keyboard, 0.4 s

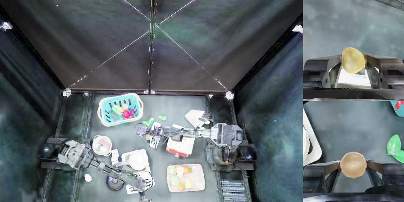R 27 1180 280, -36 93 8, 19 -1 98, 38. L -9 1184 1, 11 99 -10, -95 8 -30, 30. Camera 1252, 3 91 41, 100 -4 0

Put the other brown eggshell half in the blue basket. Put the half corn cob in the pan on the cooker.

R> a18 r39 w15 e2 j1 x11 L> a9 r19 w25 k1 q9 l1 x11
